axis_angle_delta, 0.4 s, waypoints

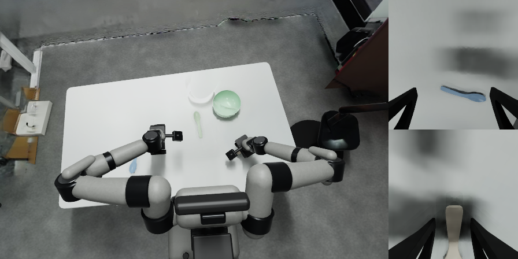R 287 -228 12, 0 0 -100, 89 46 0, 43. L 314 184 160, 4 2 -100, -100 0 -4, 89. Camera -36 42 1232, 35 -2 -94, -7 -100 -1

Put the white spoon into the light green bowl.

right position: 0.0 0.0 0.0; rotation: -0.12 -0.97 0.23 0.2; gripper: 0.0
